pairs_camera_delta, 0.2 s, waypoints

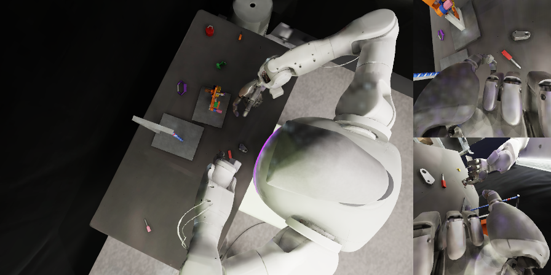R 151 -98 944, -25 97 0, 33 9 -94, 48, tips -58 -57 202, -55 -115 202, -29 -70 100, -9 -76 95, 8 -85 85. L 66 77 987, 28 -67 69, 11 74 66, 8, tips -41 89 189, -40 103 189, -23 78 97, -4 79 90, 17 85 83. Camera 1089, 0 -9 -100

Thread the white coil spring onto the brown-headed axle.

R: position x=+4 y=+6 z=-7 rotation rx=+5.6 ry=-3.9 rz=-5.7 grip=+2 thumb thumb_x=+0 thumb_y=+0 thumb_z=+0 index index_x=+0 index_y=+0 index_z=+0 | L: position x=+0 y=+0 z=+0 grip=-8 index index_x=+0 index_y=+0 index_z=+0 middle middle_x=+0 middle_y=+0 middle_z=+0
